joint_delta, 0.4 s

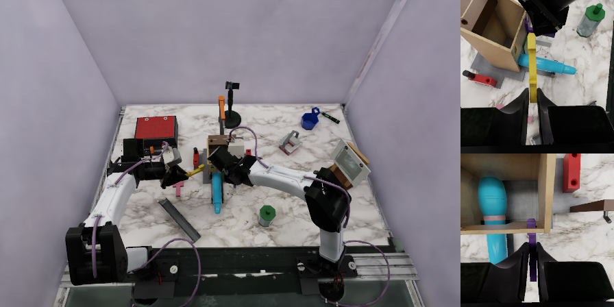R joints 53 110 83 -35 32 42, 323 6 95, 66 -1 -75, 2 -100 3, 10. L joints 2 74 51 -35 63 55, 276 181 175, 27 -88 -39, -96 -29 1, 9. Camera -158 45 954, 56 -2 -83, -2 -100 2

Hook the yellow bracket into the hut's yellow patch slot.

R502504501497501501530 L456429427666385297491
